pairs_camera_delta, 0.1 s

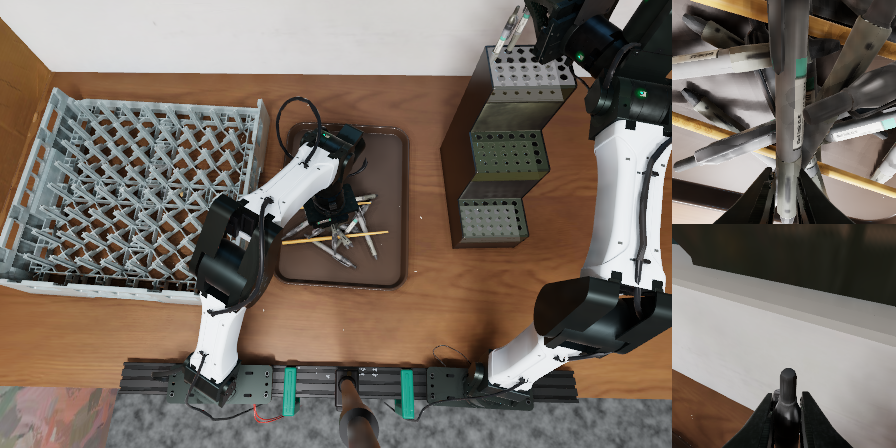R 288 -324 602, -44 -76 47, 89 -43 14, 11. L -7 3 891, 6 51 86, 96 -27 10, 10. Camera 906, -1 -34 -94

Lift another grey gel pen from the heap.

R: position x=+0 y=+2 z=+2 rotation rx=-0.1 ry=-0.1 rz=-0.2 grip=-11 | L: position x=+2 y=-18 z=-37 rotation rx=+4.5 ry=+2.8 rz=-1.0 grip=-10
